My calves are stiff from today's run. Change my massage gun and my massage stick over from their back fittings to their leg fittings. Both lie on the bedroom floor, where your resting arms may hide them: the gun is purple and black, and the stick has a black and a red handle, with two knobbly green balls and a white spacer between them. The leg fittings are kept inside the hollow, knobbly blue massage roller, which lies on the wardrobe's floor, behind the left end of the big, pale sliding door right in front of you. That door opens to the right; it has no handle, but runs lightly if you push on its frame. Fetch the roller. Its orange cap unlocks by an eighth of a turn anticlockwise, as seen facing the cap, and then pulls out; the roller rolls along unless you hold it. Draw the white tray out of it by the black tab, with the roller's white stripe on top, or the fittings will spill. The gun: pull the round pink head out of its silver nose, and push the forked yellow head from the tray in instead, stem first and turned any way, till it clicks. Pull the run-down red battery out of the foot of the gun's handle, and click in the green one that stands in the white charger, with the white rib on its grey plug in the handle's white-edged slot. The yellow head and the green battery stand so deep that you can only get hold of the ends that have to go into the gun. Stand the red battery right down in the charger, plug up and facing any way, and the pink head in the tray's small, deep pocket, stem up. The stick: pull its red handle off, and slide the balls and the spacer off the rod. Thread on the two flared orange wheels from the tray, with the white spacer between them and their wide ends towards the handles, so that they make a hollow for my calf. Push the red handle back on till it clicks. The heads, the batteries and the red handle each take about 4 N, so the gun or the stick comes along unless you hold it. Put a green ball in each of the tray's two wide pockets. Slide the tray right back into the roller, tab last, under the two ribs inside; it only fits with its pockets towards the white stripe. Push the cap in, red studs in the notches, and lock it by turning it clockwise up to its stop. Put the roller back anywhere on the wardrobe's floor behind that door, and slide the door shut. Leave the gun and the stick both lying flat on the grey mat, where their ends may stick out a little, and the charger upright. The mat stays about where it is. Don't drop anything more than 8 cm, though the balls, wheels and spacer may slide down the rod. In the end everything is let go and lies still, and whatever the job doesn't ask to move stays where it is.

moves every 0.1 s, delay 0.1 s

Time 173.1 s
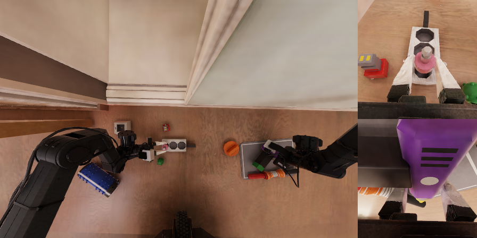C592 R628645197520596480564503577044 L482637211593538503504500400029

R511499492498501496490
R510498493498501496490
R510498494498501497490
R509498494498500497490
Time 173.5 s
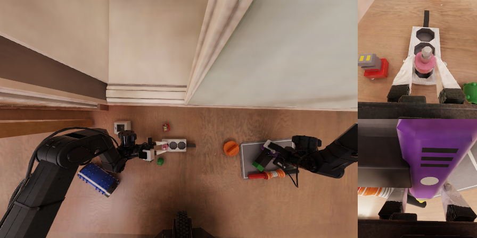C592 R628646197521596480564502577044 L482638212593538504504501400029

R509498494498500497490
R507498494
R504499496
R502499498
